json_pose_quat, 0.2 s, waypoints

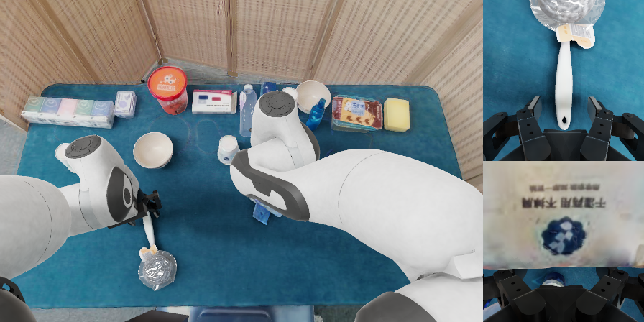R 549 -12 54, 0 0 -100, -92 39 0, 85. L 352 308 31, -23 -12 -97, -47 88 0, 58. Camera 243 21 854, 36 4 -93, 13 -99 1
{"right": {"position": [0.549, -0.012, 0.054], "rotation": [0.003, 0.551, -0.835, 0.001], "gripper": 0.085}, "left": {"position": [0.352, 0.308, 0.031], "rotation": [0.127, 0.240, -0.962, 0.031], "gripper": 0.058}}

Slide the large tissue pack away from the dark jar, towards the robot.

{"right": {"position": [0.520, -0.067, 0.063], "rotation": [0.003, 0.556, -0.831, 0.001]}, "left": {"position": [0.348, 0.304, 0.024], "rotation": [0.126, 0.238, -0.962, 0.031]}}
